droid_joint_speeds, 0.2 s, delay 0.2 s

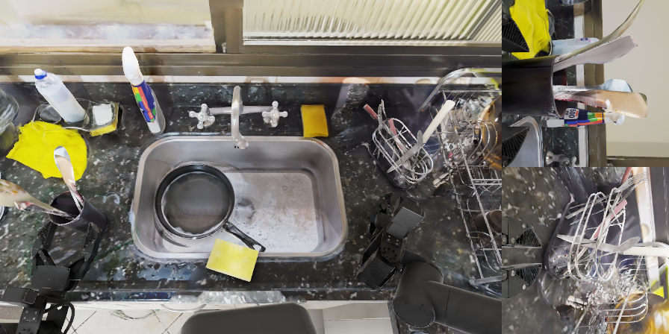R joints -55 -86 100 -138 -78 -29 -81, 407 -403 215, 76 -48 -45, -53 -85 0, 21. L joints -58 100 -126 -116 41 -63 40, 353 400 269, 100 -9 1, -9 -100 -1, 88. Camera 124 -2 1015, 44 -2 -90, -2 -100 1

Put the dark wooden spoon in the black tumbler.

[0.00, 0.01, 0.00, 0.00, 0.00, 0.00, 0.00, 0.80, 0.02, 0.03, -0.06, 0.01, -0.10, -0.07, 0.05, 0.18]
